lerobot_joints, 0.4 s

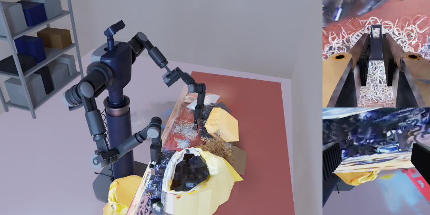R joints -57 63 88 -103 34 135 11, 458 -420 126, -2 0 -100, 0 -100 0, 74. L joints -141 -104 146 -56 -37 99 -48, 556 106 59, -7 0 -100, -8 -100 0, 14. Camera 879 -1470 1319, -29 77 -56, 94 35 0
{"right_j1.pos": -56.7, "right_j2.pos": 62.7, "right_j3.pos": 88.1, "right_j4.pos": -103.3, "right_j5.pos": 34.2, "right_j6.pos": 134.9, "right_j7.pos": 11.3, "right_grip.pos": 99, "left_j1.pos": -141.0, "left_j2.pos": -103.5, "left_j3.pos": 145.5, "left_j4.pos": -55.6, "left_j5.pos": -37.1, "left_j6.pos": 99.1, "left_j7.pos": -48.5, "left_grip.pos": 18}

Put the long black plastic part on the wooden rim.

{"right_j1.pos": -56.7, "right_j2.pos": 62.7, "right_j3.pos": 88.1, "right_j4.pos": -103.3, "right_j5.pos": 34.2, "right_j6.pos": 134.9, "right_j7.pos": 11.3, "right_grip.pos": 99, "left_j1.pos": -140.2, "left_j2.pos": -100.5, "left_j3.pos": 147.0, "left_j4.pos": -62.3, "left_j5.pos": -39.1, "left_j6.pos": 101.6, "left_j7.pos": -51.4, "left_grip.pos": 10}
